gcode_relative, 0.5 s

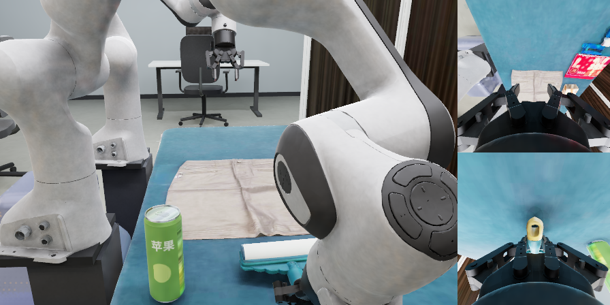R 423 -493 37, -4 62 -78, -100 -6 0, 29. L 336 363 261, 2 -44 -90, 100 5 0, 63. Camera 285 -919 408, 5 95 -31, 100 -5 0

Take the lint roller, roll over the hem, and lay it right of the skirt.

T1 G91 G1 X-0.1 Y0.8 Z-0.3 A0.0 B0.0 C0.0 S6.6
T2 G91 G1 X0.0 Y0.0 Z0.0 A0.0 B0.0 C0.0 S63.6
